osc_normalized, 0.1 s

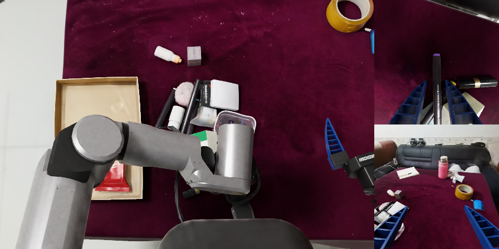R 343 -322 246, 94 24 -26, 25 -97 -1, 102. L 241 -87 44, -5 -6 -100, -29 96 -5, 33. Camera 127 18 1151, 23 -1 -97, -2 -100 0

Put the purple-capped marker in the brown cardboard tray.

[0.000, 0.000, 0.000, 0.000, 0.000, 0.000, -1.00, 0.000, 0.000, -0.012, -0.018, 0.016, -0.006, 0.37]
